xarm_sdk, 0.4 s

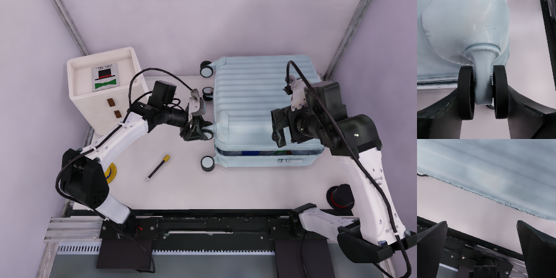R 206 -227 347, 66 25 -71, 36 -93 0, 84. L 285 22 231, 0 -90 -44, -100 -1 1, 44. Camera -198 -24 971, 52 4 -85, 1 -100 -4
right.set_servo_cartesian([206.3, -227.4, 346.7, -180.0, -44.7, 21.1])
right.set_gripper_position(837)
left.set_servo_cartesian([284.8, 21.9, 231.0, 179.0, -64.2, -88.7])
left.set_gripper_position(438)

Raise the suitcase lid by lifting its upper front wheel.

right.set_servo_cartesian([206.6, -227.3, 346.6, -180.0, -44.7, 21.1])
right.set_gripper_position(849)
left.set_servo_cartesian([310.8, 20.4, 281.4, 226.7, -55.3, -130.8])
left.set_gripper_position(0)
